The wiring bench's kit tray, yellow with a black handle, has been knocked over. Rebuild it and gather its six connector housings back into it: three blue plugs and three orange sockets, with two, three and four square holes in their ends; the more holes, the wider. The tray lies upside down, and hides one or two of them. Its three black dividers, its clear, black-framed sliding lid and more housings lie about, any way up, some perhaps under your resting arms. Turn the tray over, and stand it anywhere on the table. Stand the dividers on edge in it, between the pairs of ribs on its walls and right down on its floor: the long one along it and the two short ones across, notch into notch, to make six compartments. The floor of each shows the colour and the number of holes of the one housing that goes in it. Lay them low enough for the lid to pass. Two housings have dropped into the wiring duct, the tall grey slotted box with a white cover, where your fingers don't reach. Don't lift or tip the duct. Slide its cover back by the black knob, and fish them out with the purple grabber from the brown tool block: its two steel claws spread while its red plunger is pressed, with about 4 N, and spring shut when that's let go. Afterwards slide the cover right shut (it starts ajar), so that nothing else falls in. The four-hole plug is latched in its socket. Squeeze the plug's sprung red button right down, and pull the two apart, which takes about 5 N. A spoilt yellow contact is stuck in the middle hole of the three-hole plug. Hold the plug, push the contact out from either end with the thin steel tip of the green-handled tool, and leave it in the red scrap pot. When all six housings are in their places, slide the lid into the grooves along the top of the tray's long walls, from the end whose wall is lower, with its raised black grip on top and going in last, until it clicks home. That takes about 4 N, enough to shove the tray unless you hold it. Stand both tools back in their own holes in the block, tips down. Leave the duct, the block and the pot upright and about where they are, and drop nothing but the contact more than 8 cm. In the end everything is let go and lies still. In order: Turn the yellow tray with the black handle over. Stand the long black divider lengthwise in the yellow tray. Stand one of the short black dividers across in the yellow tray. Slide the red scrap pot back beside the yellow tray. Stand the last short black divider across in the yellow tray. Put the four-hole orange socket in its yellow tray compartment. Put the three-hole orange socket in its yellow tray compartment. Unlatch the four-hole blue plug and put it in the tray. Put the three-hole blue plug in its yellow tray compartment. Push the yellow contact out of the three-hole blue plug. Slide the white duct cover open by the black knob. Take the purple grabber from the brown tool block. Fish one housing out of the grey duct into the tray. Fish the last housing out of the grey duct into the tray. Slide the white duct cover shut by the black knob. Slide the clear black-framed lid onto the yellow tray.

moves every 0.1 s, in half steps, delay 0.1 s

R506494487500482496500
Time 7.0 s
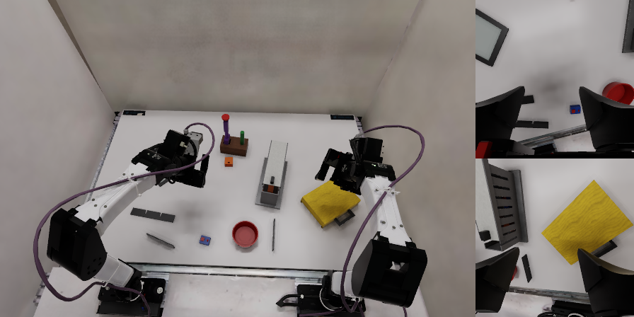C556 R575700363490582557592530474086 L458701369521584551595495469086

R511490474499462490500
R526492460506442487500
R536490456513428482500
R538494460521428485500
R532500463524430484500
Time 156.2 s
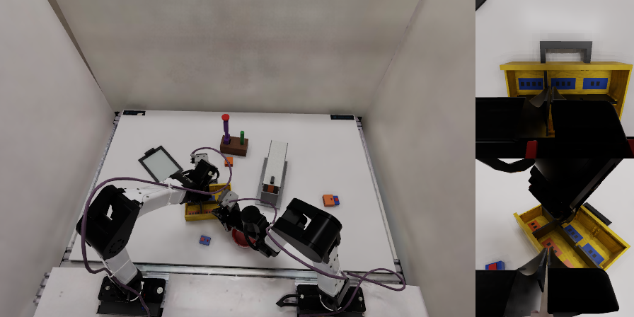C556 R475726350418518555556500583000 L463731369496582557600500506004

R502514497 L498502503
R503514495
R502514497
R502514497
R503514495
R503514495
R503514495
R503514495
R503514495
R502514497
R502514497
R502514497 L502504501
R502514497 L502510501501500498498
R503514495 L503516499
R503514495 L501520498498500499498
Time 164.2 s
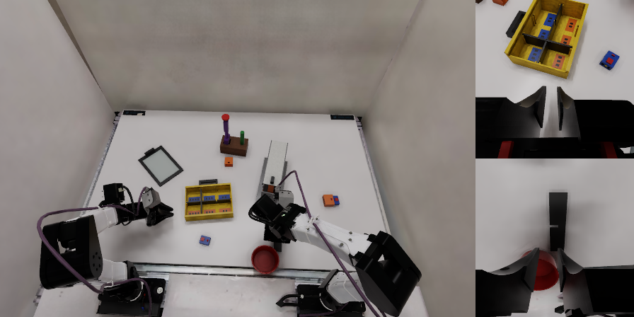C556 R529728327506593537599500486025 L441725351587534535537501407018

hold
hold
hold
R504504489484504500500
R507506481471510499500
R509508477452522499500
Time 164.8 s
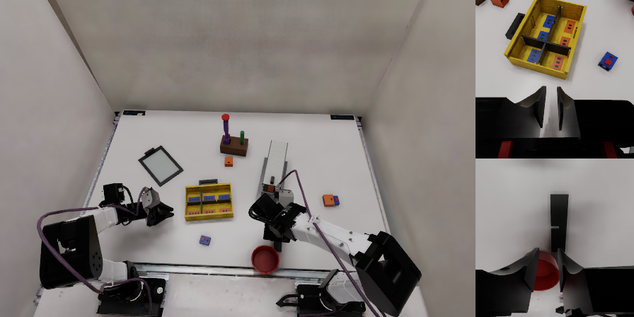C556 R529727328505593537599501485025 L441724351588533534536500407018

R512518468435530496500
R514520462425538497500
R514518457422542497500
R512512453423546500500
R510510452422548502500
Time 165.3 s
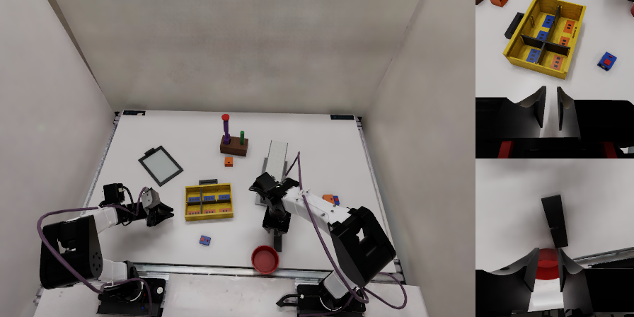C556 R530728331509599508593494465025 L441724350588534534536500407018

R508506451422552502500
R506502452422554502500
R504500451421554504496
R502496454422556505500
R500496461425558504495
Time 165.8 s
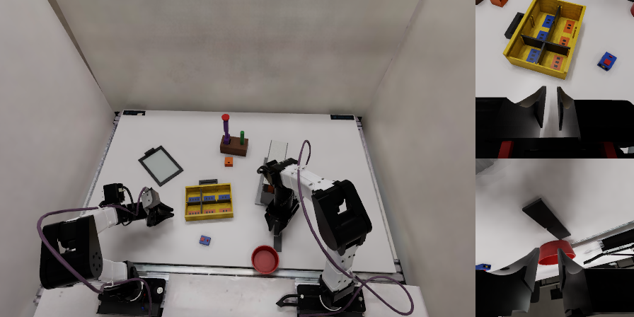C556 R531729332502596471579481442024 L441724350588534534536500407018

R503502455420560501500
R497496454419560503500
R490484462422562505500
R488480465424562506500
R500500500500500500500
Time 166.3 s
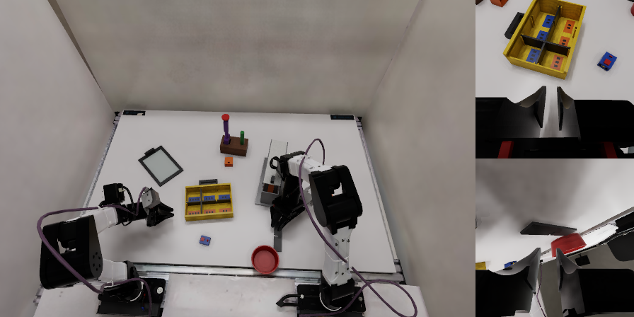C556 R532733335490587452562468428021 L441724350588534534536500407018

R500500500500500500500
R505510491508486495500
R496502484501492498500
R492498481
R491498480
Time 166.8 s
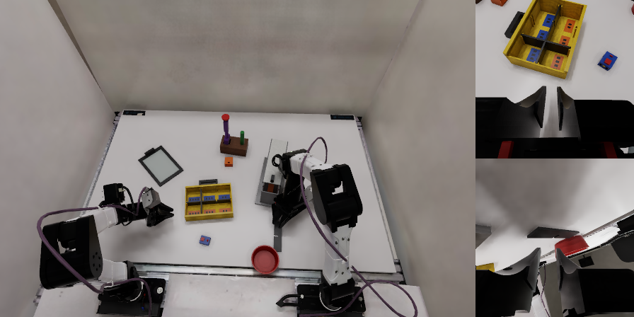C556 R534733338490588453560468427021 L441725350588534534537500407018

R491496480
R491496480
R491496480495498504500
R492494481495498504500
R498492485493500503500
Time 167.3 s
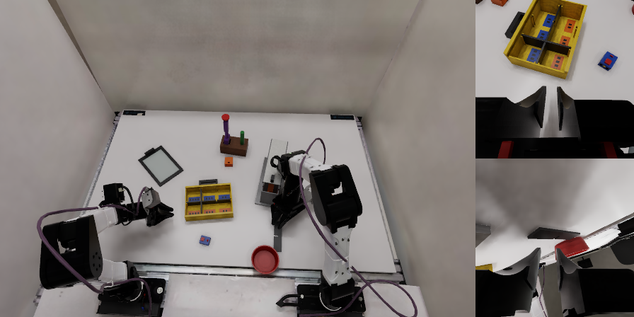C556 R533734337490588454561469427020 L441724351588534534537500407018

R500492488495500501500
R501494491
R502494492
R502496492
R504496493
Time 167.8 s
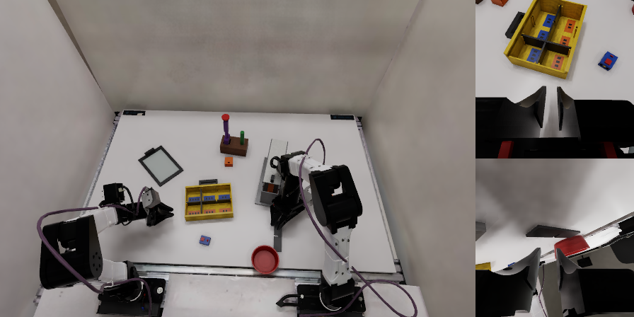C556 R532733336489588454561469427021 L441724351588534534537500407018

R503496495
R502498497
hold
hold
hold
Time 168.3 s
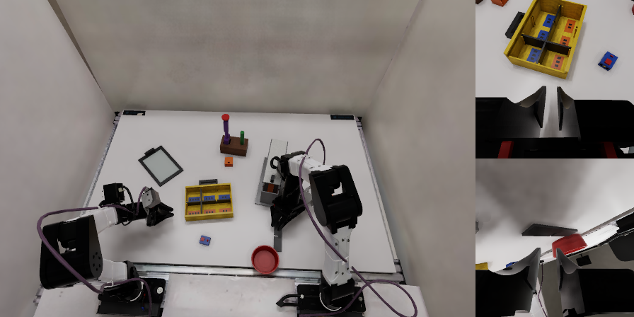C556 R533733335489587452561468428020 L441724351588534534537500407018

hold
R509490489
R518478478
R526468469
R529464468
R525466471500496496500
R520468467501490494500
R502466469511476490500
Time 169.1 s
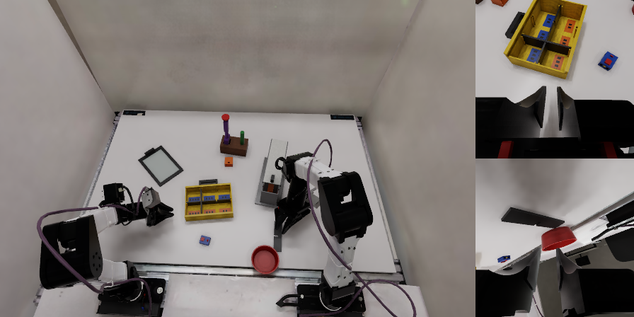C556 R535726330488588453562470428020 L441724351588534534537500407018

R488462469521464489500
R468466467532450486500
R459474468537444485500
R460488469537444485500
R463498473537446485500
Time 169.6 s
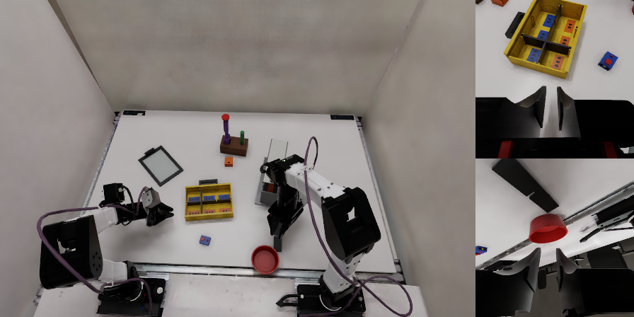C556 R529718323502594467579478442020 L441724351588534534537500407018

R470508484533458487506
R473512495532466489506
R474514505532470489507
R470516510534468490500
R457516505543460491500
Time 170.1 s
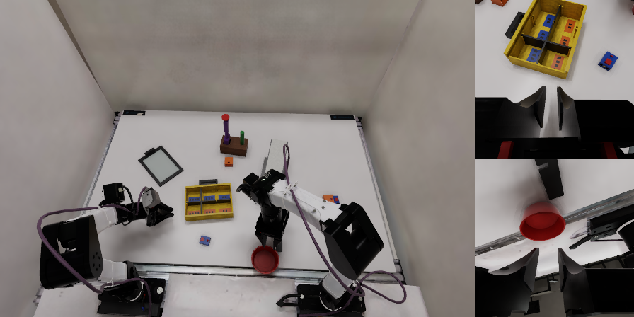C556 R523716315515597483592480465027 L441724351588534534537500407018

R448516501549454492500
R439520496552448494500
R435524496551448496500
R439534501546458497500
R443540505539466500500
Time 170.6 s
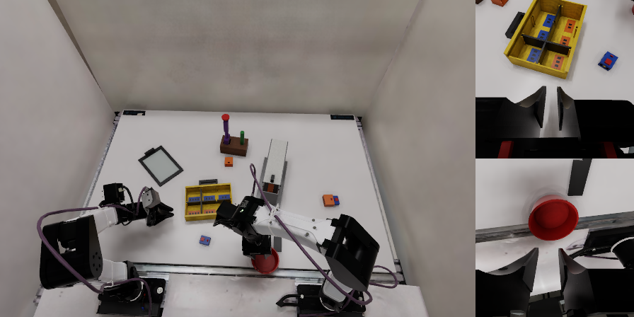C556 R515718308520597510598480496027 L441724351588534534537500407018

R461550514531482500500
R476558516522492499500
R482550522515500498500
R484538523514502499500
R478526524512502503500
